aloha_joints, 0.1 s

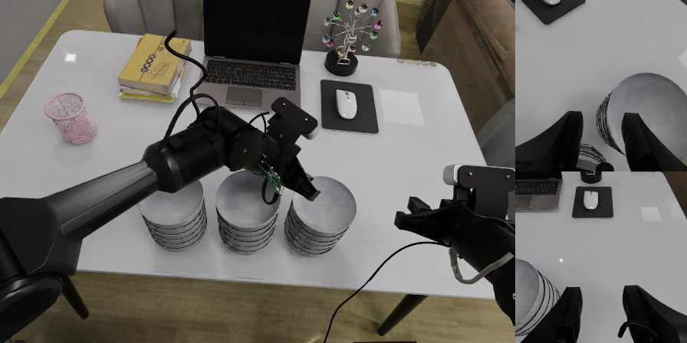R joints -5 45 -41 3 36 1, 246 -295 243, 76 -2 -65, -3 -100 0, 34. L joints -48 111 -96 -8 45 1, 326 -91 203, 34 -53 -78, -76 -64 9, 33. Camera -9 1 691, 56 -5 -83, 2 -100 7
[-0.838, 1.932, -1.682, -0.137, 0.790, 0.026, 0.37, -0.082, 0.789, -0.721, 0.046, 0.636, 0.015, 0.38]

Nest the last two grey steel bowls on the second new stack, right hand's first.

[-0.838, 1.778, -1.518, 0.019, 0.597, -0.082, 0.37, -0.082, 0.789, -0.721, 0.046, 0.636, 0.015, 0.38]
